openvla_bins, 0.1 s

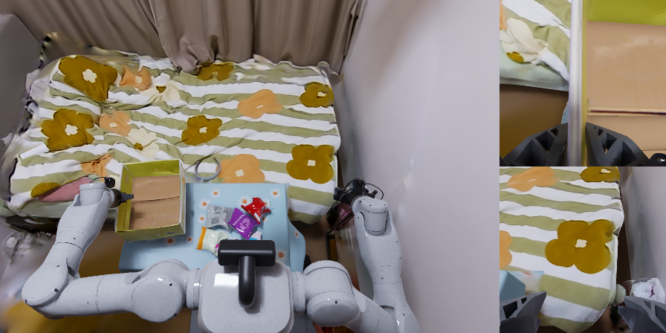R 380 92 1169, -3 -28 96, 100 -1 3, 60. L -532 134 1230, -5 10 99, 99 -9 6, 8. Camera 1311, 0 -50 -86

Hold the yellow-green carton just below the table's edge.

128 128 129 128 128 128 193 128 127 127 128 128 128 0
